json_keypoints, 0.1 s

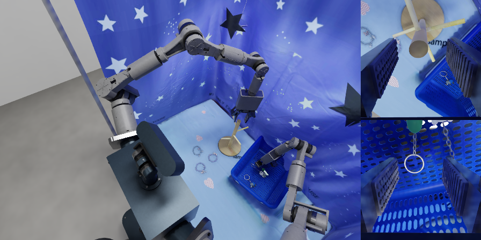R 554 -85 49, 0 17 -99, -100 5 0, 43. L 500 106 293, 0 1 -100, 79 -62 -1, 47. Camera -81 -212 1117, 32 48 -82, 83 -56 0
{"right": {"points": [553.3, -105.1, 167.0, 585.3, -86.7, 48.5, 522.4, -83.7, 48.8]}, "left": {"points": [500.6, 105.6, 412.8, 526.5, 85.5, 292.6, 473.7, 126.9, 293.0]}}

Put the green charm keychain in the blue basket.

{"right": {"points": [545.0, -109.4, 209.6, 578.2, -90.7, 91.4, 514.7, -87.3, 91.3]}, "left": {"points": [502.1, 105.0, 444.2, 529.3, 84.0, 324.2, 475.5, 126.0, 324.1]}}
